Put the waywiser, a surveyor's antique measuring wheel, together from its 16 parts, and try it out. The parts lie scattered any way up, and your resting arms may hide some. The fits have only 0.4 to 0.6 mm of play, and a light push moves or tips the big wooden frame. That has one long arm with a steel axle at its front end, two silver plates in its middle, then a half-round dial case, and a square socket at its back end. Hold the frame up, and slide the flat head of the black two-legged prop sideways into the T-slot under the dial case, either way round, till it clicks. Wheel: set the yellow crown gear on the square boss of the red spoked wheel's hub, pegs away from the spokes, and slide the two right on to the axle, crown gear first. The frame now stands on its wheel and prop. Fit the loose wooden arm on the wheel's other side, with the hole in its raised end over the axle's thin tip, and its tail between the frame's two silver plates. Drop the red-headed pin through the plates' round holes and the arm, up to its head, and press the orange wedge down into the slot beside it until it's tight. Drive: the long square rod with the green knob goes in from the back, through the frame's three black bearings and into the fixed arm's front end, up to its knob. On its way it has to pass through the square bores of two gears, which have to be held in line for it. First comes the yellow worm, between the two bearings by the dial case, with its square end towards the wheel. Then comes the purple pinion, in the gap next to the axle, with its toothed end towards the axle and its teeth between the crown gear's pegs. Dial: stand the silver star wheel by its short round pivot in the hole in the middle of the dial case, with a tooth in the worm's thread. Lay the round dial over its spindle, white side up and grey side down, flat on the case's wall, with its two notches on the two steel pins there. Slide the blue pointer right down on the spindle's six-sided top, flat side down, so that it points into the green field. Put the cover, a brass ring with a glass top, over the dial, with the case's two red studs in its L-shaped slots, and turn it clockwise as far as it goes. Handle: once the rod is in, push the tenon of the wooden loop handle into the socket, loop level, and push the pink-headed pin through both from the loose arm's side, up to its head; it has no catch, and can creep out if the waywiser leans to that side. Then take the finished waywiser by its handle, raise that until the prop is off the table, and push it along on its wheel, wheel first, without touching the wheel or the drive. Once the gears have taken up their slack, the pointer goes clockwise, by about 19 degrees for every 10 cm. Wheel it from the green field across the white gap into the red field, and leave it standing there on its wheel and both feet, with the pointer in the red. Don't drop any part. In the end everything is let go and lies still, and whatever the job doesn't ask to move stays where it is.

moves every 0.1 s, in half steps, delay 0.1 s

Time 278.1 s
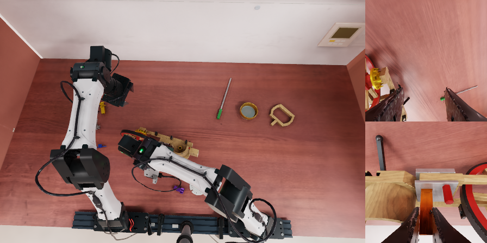C568 R482708307518590540405505532014 L445684350519595524546470583043

R510516491492500497490 L436554518502536525500
R510516489493500495490 L445546513503530521500
R505508495496500497490 L440552508498532522500
R500500500500500500490 L434556509498536524500
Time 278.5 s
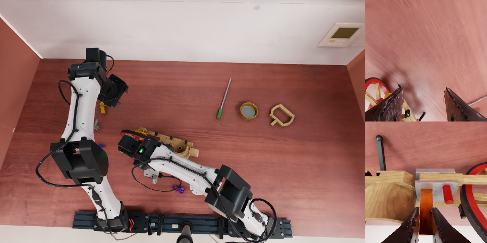C568 R482708307518590540405505532014 L439690352515596523559472576043

L444548509499530520500
L438554506499532520500
L433556503496538522500
L443548501497530518500
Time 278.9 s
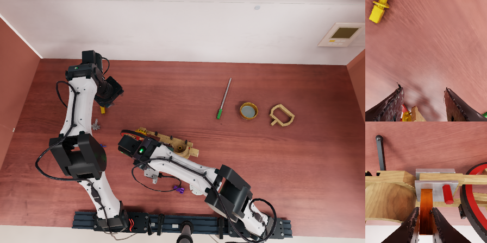C568 R482708307518590540405505532014 L431696354510597522573478565043

L437556500495534519500
L433558499494538521500
L446548497495530517500
R500500500500500500514 L439556492491534519500
